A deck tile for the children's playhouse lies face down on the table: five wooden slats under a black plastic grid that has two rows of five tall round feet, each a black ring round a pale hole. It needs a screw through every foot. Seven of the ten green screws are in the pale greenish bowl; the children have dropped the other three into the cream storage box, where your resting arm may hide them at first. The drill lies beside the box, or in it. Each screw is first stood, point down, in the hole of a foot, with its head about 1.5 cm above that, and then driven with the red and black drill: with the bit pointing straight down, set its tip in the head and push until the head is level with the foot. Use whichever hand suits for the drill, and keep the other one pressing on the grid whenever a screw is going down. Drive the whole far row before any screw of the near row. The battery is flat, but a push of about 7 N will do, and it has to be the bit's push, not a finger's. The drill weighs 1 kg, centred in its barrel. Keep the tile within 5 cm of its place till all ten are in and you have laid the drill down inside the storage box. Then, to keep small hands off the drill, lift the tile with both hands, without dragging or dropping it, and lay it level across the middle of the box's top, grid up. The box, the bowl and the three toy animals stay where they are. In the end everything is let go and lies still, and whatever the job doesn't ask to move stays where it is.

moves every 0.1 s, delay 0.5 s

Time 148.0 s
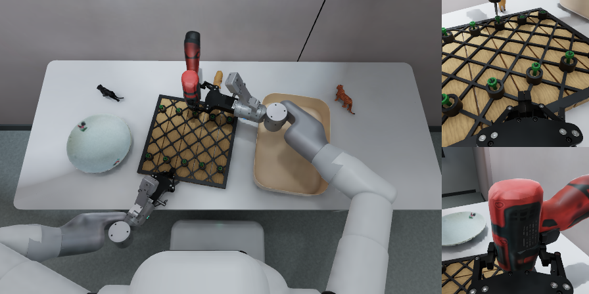C572 R478683355408508537537500593058e587657269 L461721305551529581585500447000e371647244

R501513498 L499506497
R501513498 L499506497
R502513498498500498490 L499506497
R502513498498500498490 L499506497
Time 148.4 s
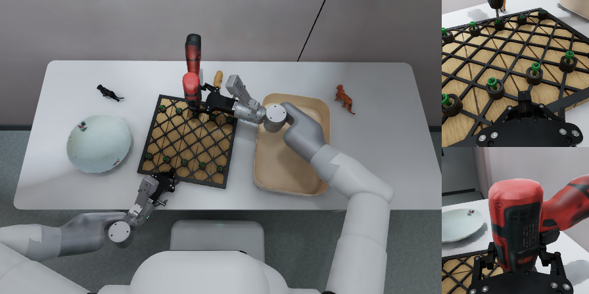C572 R479686355408509537538500593058e586658269 L461721305551529581585500447000e371647244

R502512498 L499506497
R501512497498499498490 L499506497
R501512497 L499506497
R502511498 L499506497
R502511498498500498490 L499506497
R502512498498500498490 L499506497
R497496500499500499490 L499506497
R492480503500500500490 L499506497
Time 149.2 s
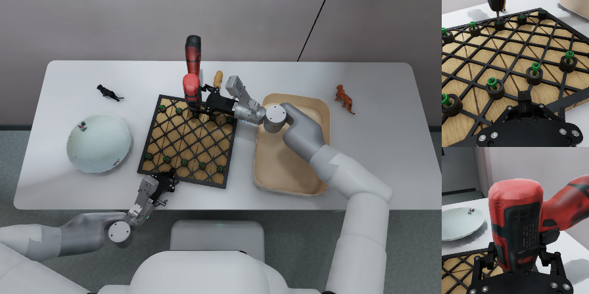C572 R479686355407508537537500593058e585658269 L461721305551529581585500447000e371647244

R484473503 L499506497
R476467503 L499505497
R467471502502499503490 L499505497
R464477503502499503490 L499505497
R474486503 L499505497
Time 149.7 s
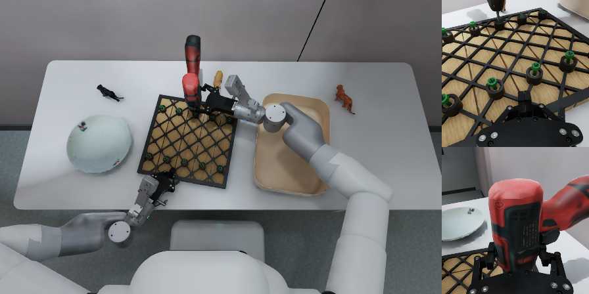C572 R478686356408511537537501593058e584658270 L461721305551529581585500447000e371647244

R486491504 L499504497
R496497504 L499504497
R498499502 L499505497
R498497501 L499506497
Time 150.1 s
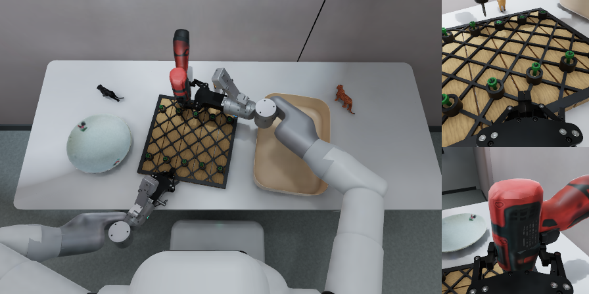C572 R466680356407510536536501593058e581656273 L461721305551529581585500447000e371647244

R498493501 L499506497
R498490501 L499507497
R498490501 L499508497
R498490500 L499508497
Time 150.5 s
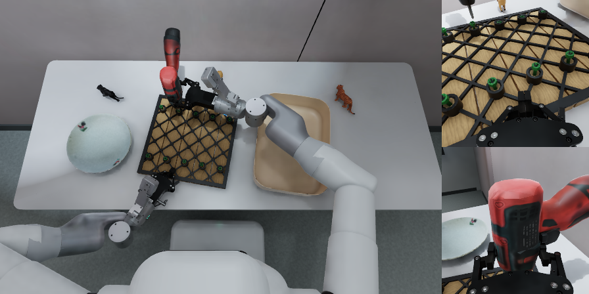C572 R463682357408510537537501593058e576657275 L461721305550530581585500447000e371647244

R498490500e500503499 L499507497
R498491500 L498506496
R499495500 L498506496
L498506497
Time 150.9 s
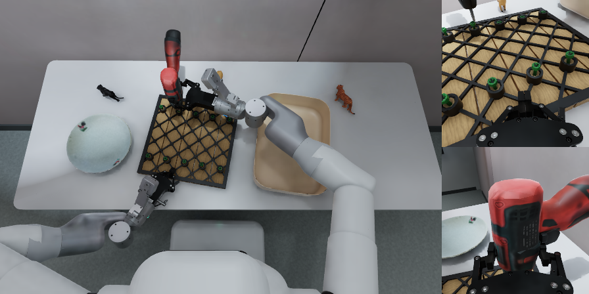C572 R463682358408511537537501593058e576657275 L461721305550529581585500447000e371647244

L499506497
L499506497
R500505500 L499506497
R499510500 L499506497
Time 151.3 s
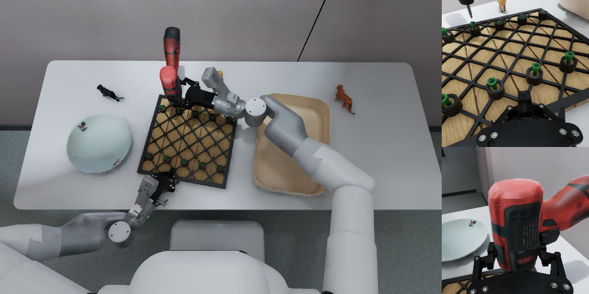C572 R463680358407508537537500593058e576658275 L461721305551529581585500447000e371647245

R500511501 L499506497
R501510501 L499505497
R502513501500501499490 L499505497
R503517501499501498490 L498505497
R503522501498500497490 L498505497
R503526501498500497490 L499505497
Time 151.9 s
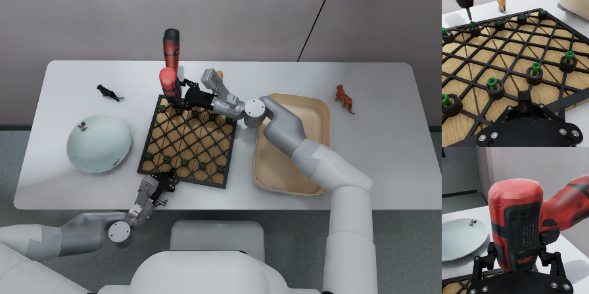C572 R463682358407508536537500593058e575659274 L461721305551529581585500447000e371647244

R503520500 L499505497
R503516498 L499506497
R503513498 L499506497
R503513498 L499506497
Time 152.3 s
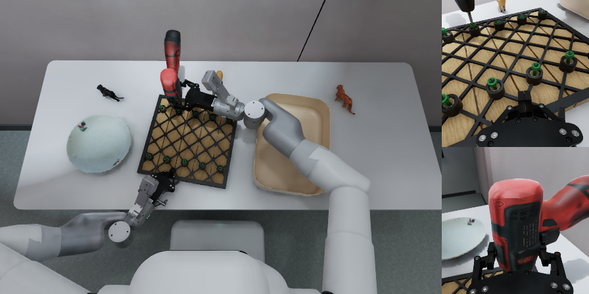C572 R463685358407508537537500593058e574660274 L461721305551529581585500447000e371647244

R503513498 L499506497
R503513498 L499506497
R503513499 L499506497
R502512499 L499505497
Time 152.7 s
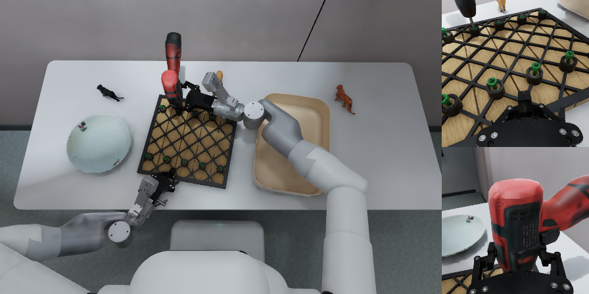C572 R463686359408508537537500593058e573660275 L461721305551529581585500447000e371647244

R497496501500500499490 L499505497
R492480502500500500490 L499505497
R483473503 L499505497
R475467503502499502490 L499505497
R466468504503499503490 L499505497
R463474507502500504490 L499504497
R474482506502500503490 L499504497
R485487505502500503490 L499505497
R495492506502501503490 L499506497
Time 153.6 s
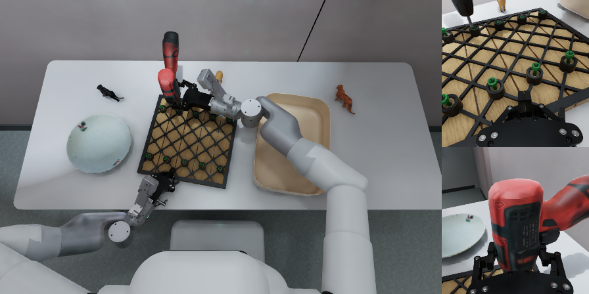C572 R458683359408512537537501593058e570659276 L461721305551529581585500447000e371647244

R497495503502501503490 L499506497
R497494501 L499507497
R498490502 L499507497
R497486503 L499507497
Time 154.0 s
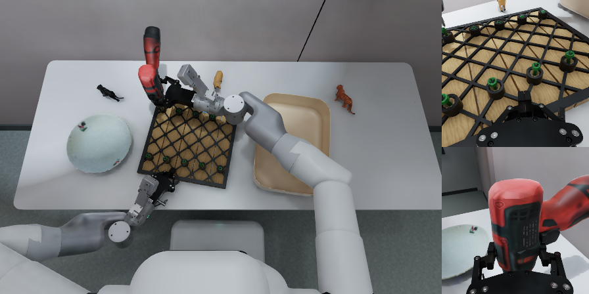C572 R448681361407511536537500593058e562658278 L461721305551530581585500447000e371647244

R497486502 L499507497
R497486502501500503490 L499506497
R497485502501500503490 L499506497
R498487502 L499506497
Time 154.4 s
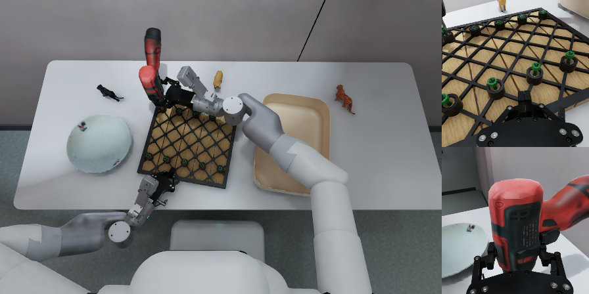C572 R448683361408511537537500593058e561659278 L461721305550529581585500447000e371647244

R499491501 L499506497
R499496500 L499506497
R499498500 L499506497
L499506497
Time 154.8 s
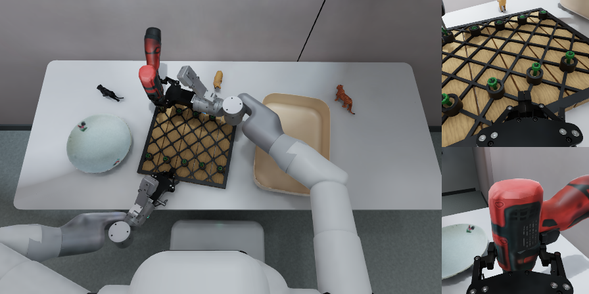C572 R447681361408509537537500593058e561659278 L461721305550529581585500447000e371647244

L499506497
L499506497
L499506497
L499506497
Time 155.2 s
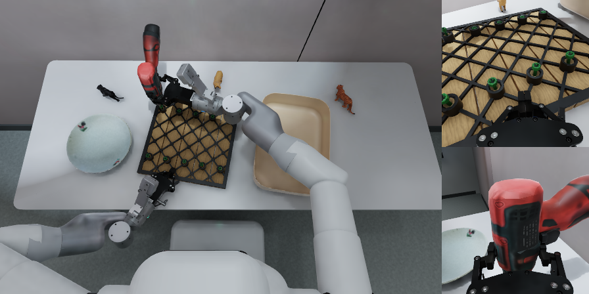C572 R447680361407508537537500593058e561658279 L461721305550529581585500447000e371647244

R501505500 L499506497
R501509500 L499506497
R501513500 L499506497
R500513499 L499505497
R501515499500500498490 L499505497
R502519499499500497490 L499505497
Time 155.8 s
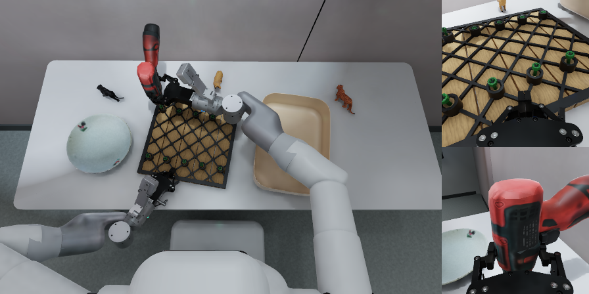C572 R447680361407508537537500593058e560659279 L461721305550529581585500447000e371647244

R503521499 L499505497
R503526498498500497490 L499505497
R503523498498500497490 L499505497
R502516497499500497490 L499505497
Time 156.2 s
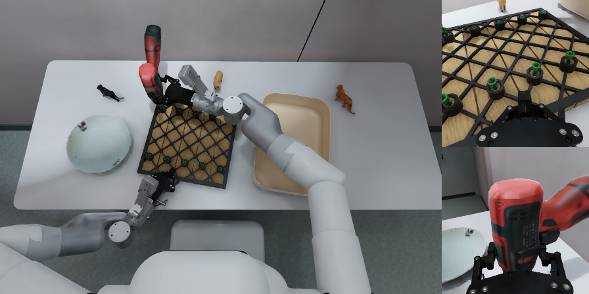C572 R447683362408507537538500593058e559660278 L461721305550529581585500447000e371647244

R502512498 L499505497
R502512498 L499505497
R502512498 L499505497
R502512498 L499505497
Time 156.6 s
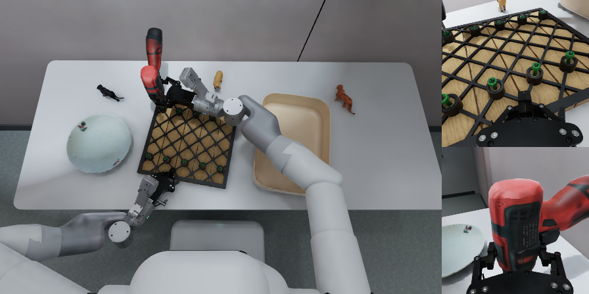C572 R448686362408508537537500593058e558660278 L461721305550529581585500447000e371647244

R502512498 L499505497
R502512498 L499505497
R500503499 L499504497
R498494500 L499504497
R506483490499498499490 L499505497
R514472480500496502490 L499506497
R526471468502495504490 L499506497
R535473460502494505490 L499506497
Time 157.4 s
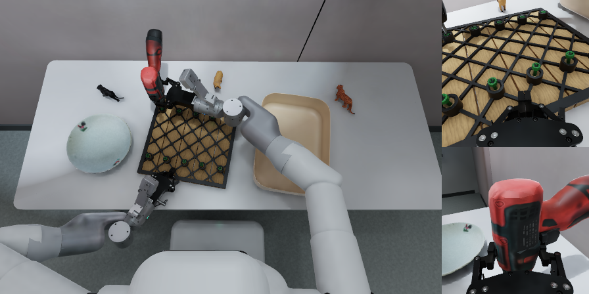C572 R448686362408509538538499593058e560660278 L461721305550529581585500447000e371647244

R541480456502495504490 L499507497
R541481455502495504490 L499507497
R539481453502495504490 L499507497
R539483454501496503490e545498465 L499507497
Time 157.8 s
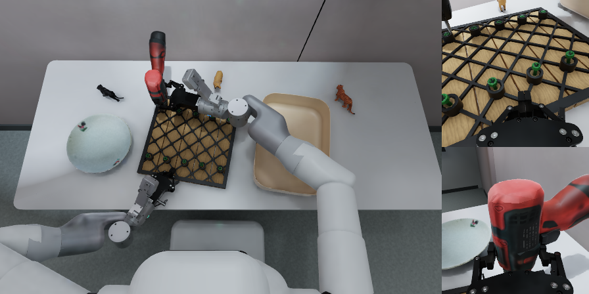C572 R454682354406511534534500594058e571659275 L461721305550529581585500447000e371647244

R539484454501497503490e543496461 L499506497
R540484454501497503490 L499506497
R540486454502497502490 L499506496
R539488454502498502490 L499506497
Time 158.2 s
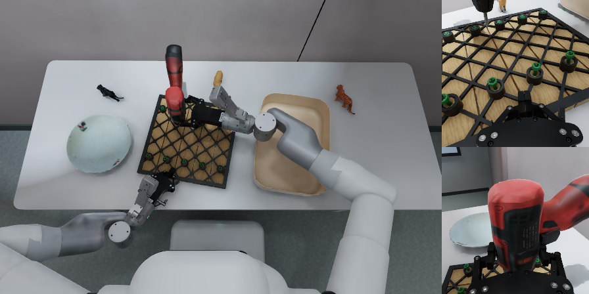C572 R471678336404508527528500596058e592657264 L461721305550529581585500447000e371647244

R535496457501499501490 L499506497
R531504460 L499506497
R517508477 L499507497
R503506493 L499507497
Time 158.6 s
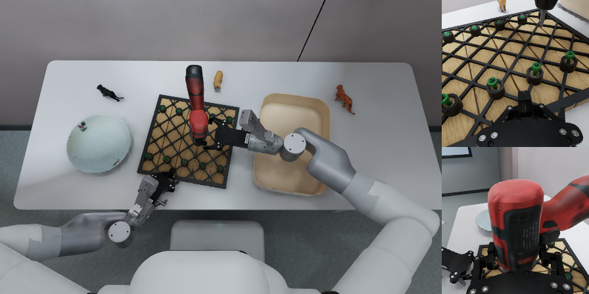C572 R488677317403508524524500597058e608653248 L461721305550529581585500447000e371647244

R498499500 L499507497
R498495500 L499506497
R498493501 L499506496
R498494501 L499506496
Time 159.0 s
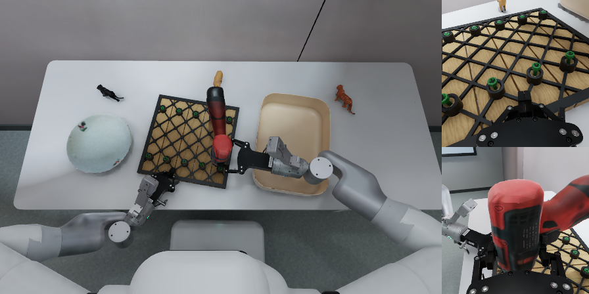C572 R500679302403509523523500597058e617647235 L461721305550529581585500447000e371647244

R498494501 L499506497
R498493500 L499507497
R499495500 L499507496
R499495500 L499507496
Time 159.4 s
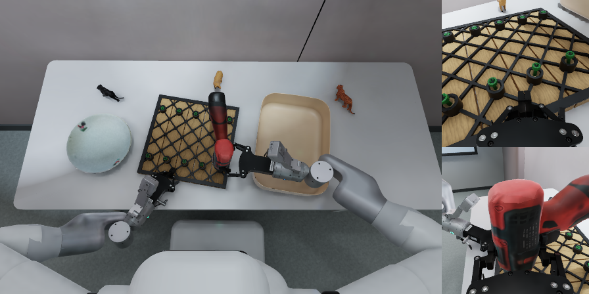C572 R500681302403508523523500597058e617647234 L461721305550529581585500447000e371647244

R499497501 L499507497
R499498500 L499508497
L499507497
L499506496
L499506496
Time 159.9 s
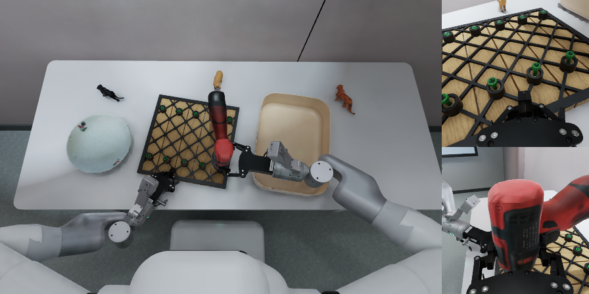C572 R500680302403507523523500597058e617647234 L461721305550529581585500447000e371647244

L499506496
R500498501499501496490 L499506496
R500497502498501492490 L499506496
R501497501499500494490 L499506496
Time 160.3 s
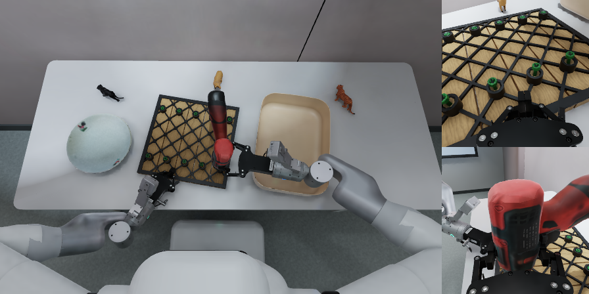C572 R500679302403507523523500597058e617646234 L461721305550529581585500447000e371647245

R501498501 L499506496
R501502500 L499506496
R501502500 L499506496
R501502500 L499506496
R501502500 L499506496
L499506496
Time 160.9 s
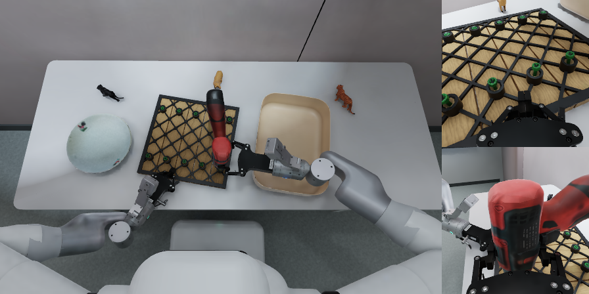C572 R500678302404514523524500597058e618645234 L461721305550529581585500447000e371647245

L499506496
R500506500 L499506496
R500511499 L499506496
R500512499 L499506496
R500510499 L499506496
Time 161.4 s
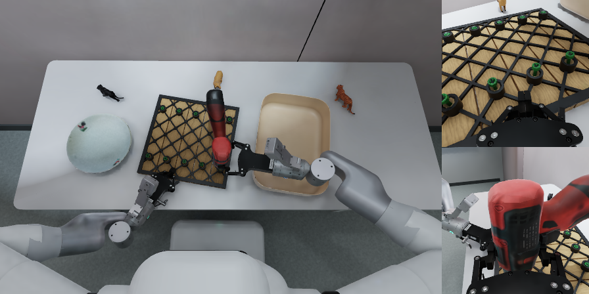C572 R500678302404514523524500597058e618645234 L461721305550529581585500447000e371647245

R501511500499501500490 L499505496
R502514501 L499505496
R502516501 L499506496
R503520500498500498490 L499506497
R502515499498500498490 L499506497
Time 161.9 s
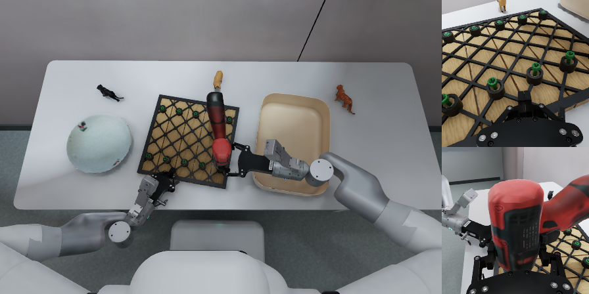C572 R500682302404515523524500597058e617646234 L461721305550529581585500447000e371647244

R501510499 L499507497
R501508498 L499507497
R501508498 L499507497
R501508499 L499507497
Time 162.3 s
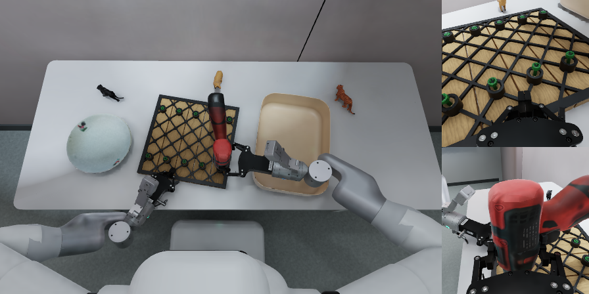C572 R500685303404514524524500597058e617647235 L461721305550529581585500447000e371647244

R501508499 L499506497
R501507499 L499506497
R501507499 L499506497
R501506499 L499506497
R495492500 L499506497
R489479501500500500490 L499505497
R481472501 L499505497
R475466503503499503490 L499505497
R468470505503498504490 L499505497
R464477505503498504490 L499505497
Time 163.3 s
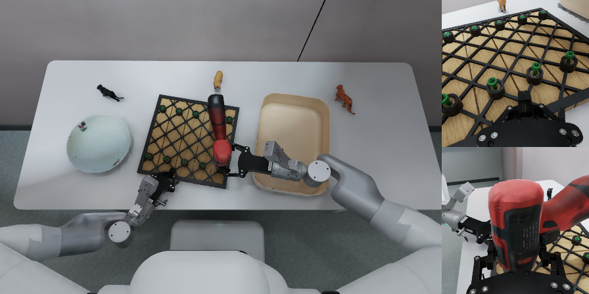C572 R500686303404515524525501597058e617647236 L461721305550529581585500447000e371647244

R474486504502499503490 L499506497
R486491504502500503490 L499506497
R494497504 L499506497
R496500501 L499506497
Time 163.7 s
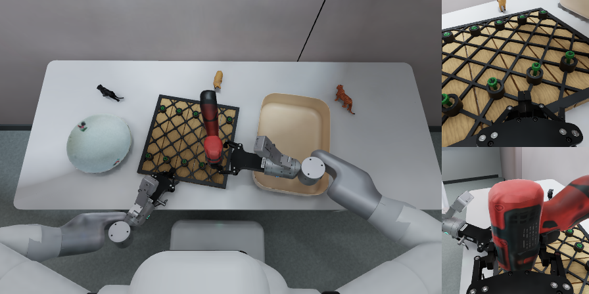C572 R492680304404516524524501597058e615648239 L461721305551529581585500447000e371647244

R497496500 L499506497
R498491501 L499506497
R497489501502499502490 L499506497
R497489501502499502490 L499506497
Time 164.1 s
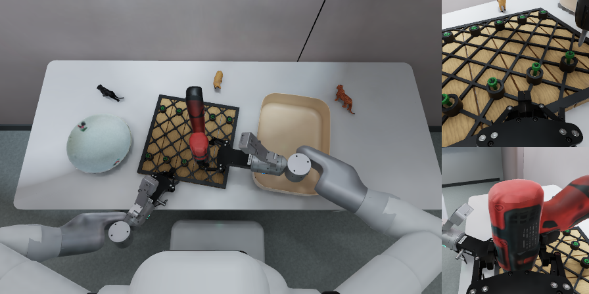C572 R485680306404515524524501597058e612651244 L461721305551529581585500447000e371647244

R497488501502500502490 L499506497
R498489501502500502490 L499506497
R498490500 L499506497
R499494500 L499506497
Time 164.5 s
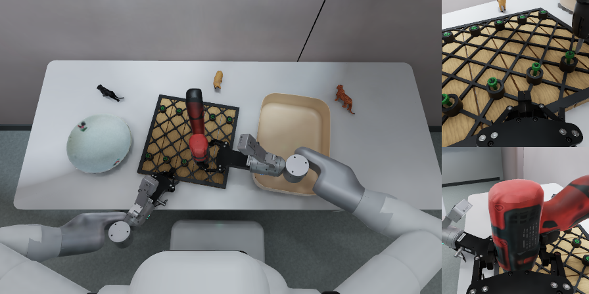C572 R485681306404515524524501597058e611652245 L461721305551529581585500447000e371647244

R499496500 L499506497
R500498500 L499506497
L499506497
L499506497
L499506497
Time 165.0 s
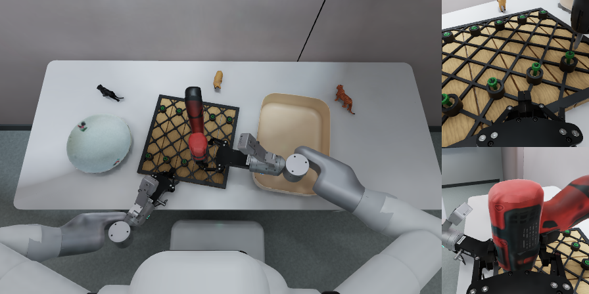C572 R484680306404514524524500597058e611652245 L461721305551529581585500447000e371647244

L499506497
R500504501 L499506497
R499509502 L499506497
R499512502 L499506497
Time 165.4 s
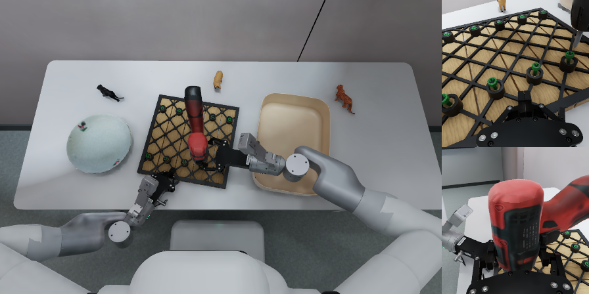C572 R484679306404513524524500597058e611652245 L461721305551529581585500447000e371647244

R500512500 L499506497
R502513499 L499506497
R503516499499500498490 L499505497
R503519499 L499505497
R503521499498500498490 L499506497
R503519499497501498490 L499506497
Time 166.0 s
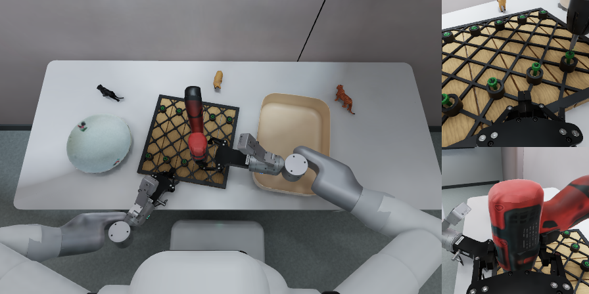C572 R484682306404512524524499597058e610653245 L461721305551529581585500447000e371647244

R502513499498501498490 L499506497
R501510499 L499506497
R501509499 L499506497
R501509499 L499506497
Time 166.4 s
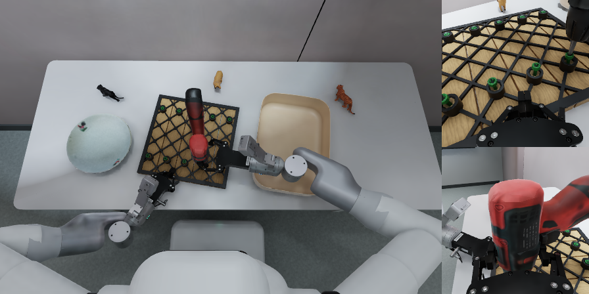C572 R485685307404512524524499597058e610654245 L461721305551529581585500447000e371647244

R501509499 L499506497
R501508499 L499506497
R501507499 L499506497
R501507499 L499506497
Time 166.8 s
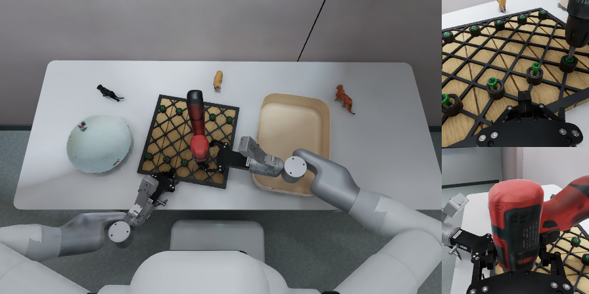C572 R485686307404513524524500597058e610655245 L461721305551529581585500447000e371647244

R501506499 L499506497
R495494500499499499490 L499507497
R489481500500499500490 L499507497
R482474500 L499507497
R476467501502499503490 L499506497
R469469504503499504490 L499506497
R465476505503499504490 L499506497
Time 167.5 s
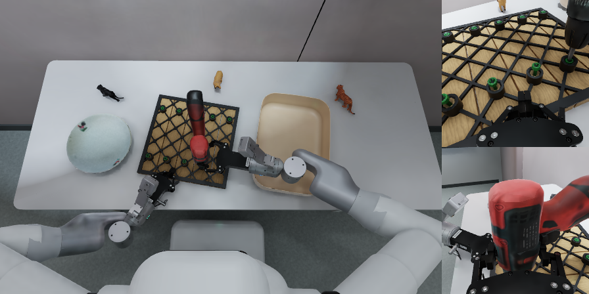C572 R484686307404514524524501597058e609655246 L461721305550529581585500447000e371647244

R475485504502499503490 L499506497
R486490504502500502490 L499506497
R494496504 L499506496
R497498502502500502490 L499506496
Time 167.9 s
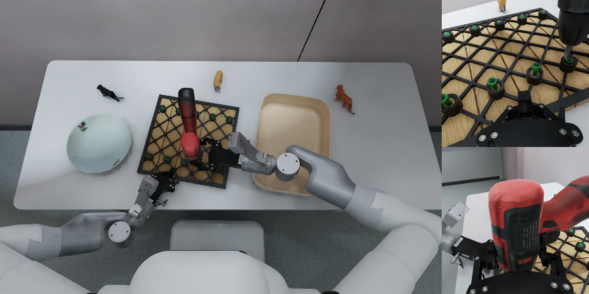C572 R476681307404515524524501597058e607655250 L461721305550529581585500447000e371647244

R498495501502500503490 L499506497
R498490501502500503490 L499506497
R497487500502499503490 L499506497
R498487501502499503490 L499506497
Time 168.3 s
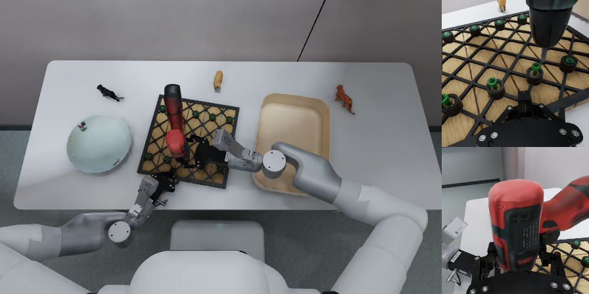C572 R469681308404515523524501597058e602658254 L461721305550529581585500447000e371647244

R498487501502500503490 L499506496
R498487502502500503490 L499505496
R498490501 L499505497
R498493500 L499506497
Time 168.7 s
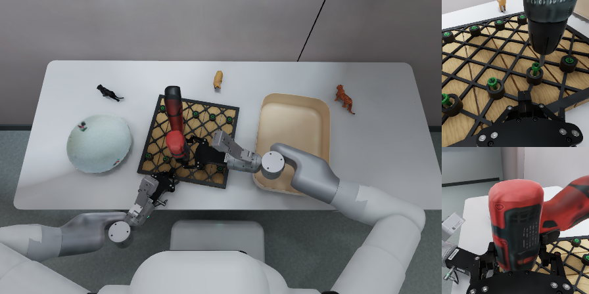C572 R470683309404515524524501597058e602658254 L461721305550529581585500447000e371647244

R499497500 L499506497
R500498500 L499506497
L499506497
L499507497
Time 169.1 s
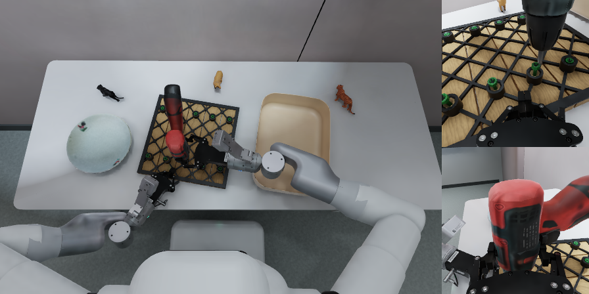C572 R469680309404513523524500597058e602658255 L461721305550529581585500447000e371647244

L499507497
L499507497
R499504500 L499507497
R498508500 L499506496
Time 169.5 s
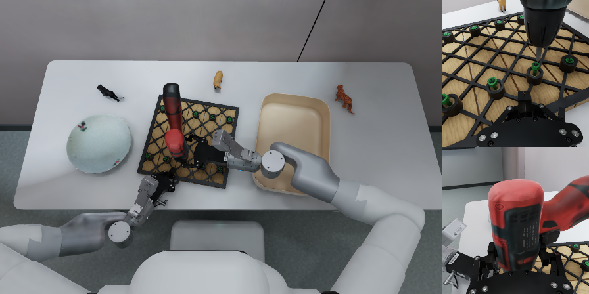C572 R469680309404512523524500597058e602658255 L461721305550529581585500447000e371647244

R499511500 L499506497
R500512500 L499506497
R501514500499500498490 L499506496
R501517500498500498490 L499506496
R502520500 L499506497
R502523500498501498490 L499506497
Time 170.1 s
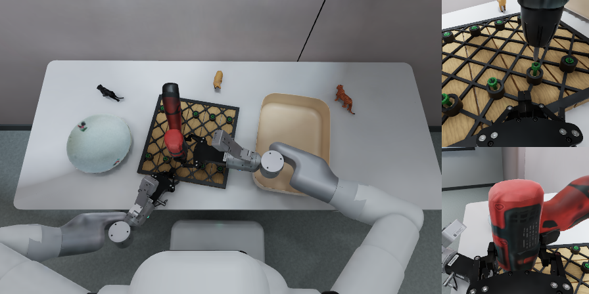C572 R469681309404512524524499597058e601659255 L461721305550529581585500447000e371647244

R502521499498501497490 L499507497
R502514499498500497490 L499507496
R502510499 L499507496
R502510499 L499507497
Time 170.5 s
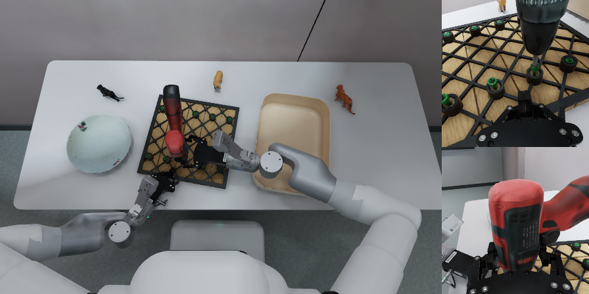C572 R468683309403511523524499597058e601660255 L461721305550529581585500447000e371647244

R502510499 L499507497
R502510499 L499507496
R501509499 L499506496
R501509499 L499506497
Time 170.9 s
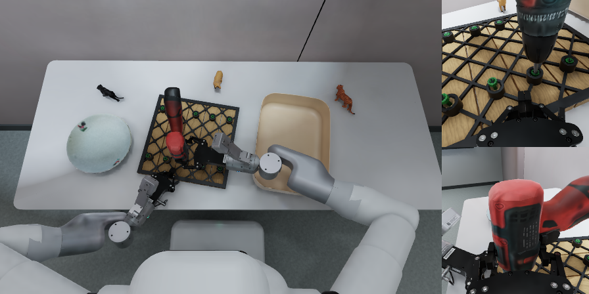C572 R469686309404512524524500597058e600661255 L461721305550529581585500447000e371647244

R501508499 L499506497
R502508499 L499506497
R502508499 L499506497
R496494499500500499490 L499506497
R490481499500500500490 L499506496
R482474500 L499506496
R475467501502499504490 L499505497
R468469504503499505490 L499505497
R466477506503500504490 L499505497
R475487505502500503490 L499505497
R485491503502500503490 L499505497
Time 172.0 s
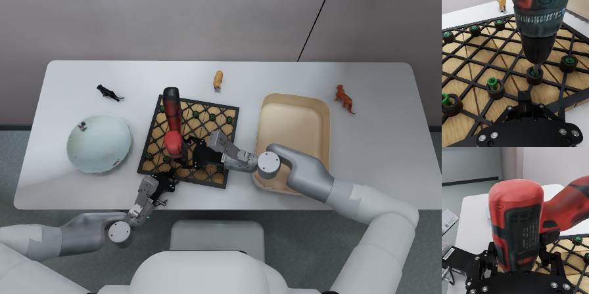C572 R465683309404516524524501597058e597661258 L461721305550529581585500447000e371647244

R494497503 L499505497
R497499501 L499506497
R498496500 L499506497
R498491499 L499506496
